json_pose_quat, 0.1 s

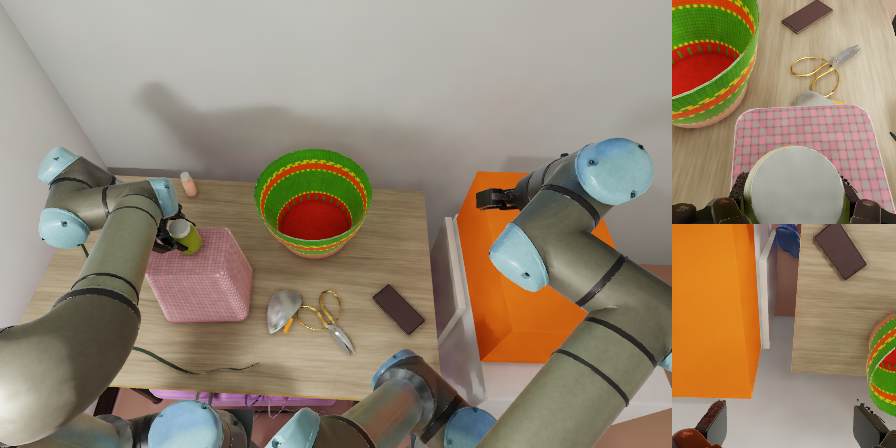R 372 -317 514, 50 -3 -87, 0 100 -3, 88. L 426 363 278, 4 -55 -84, -100 0 -4, 61. Camera -102 4 1124, 57 0 -82, 3 -100 2
{"right": {"position": [0.372, -0.317, 0.514], "rotation": [0.258, -0.002, 0.966, -0.015], "gripper": 0.088}, "left": {"position": [0.426, 0.363, 0.278], "rotation": [0.186, 0.674, -0.681, 0.216], "gripper": 0.061}}

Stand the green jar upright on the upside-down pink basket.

{"left": {"gripper": 0.027}}
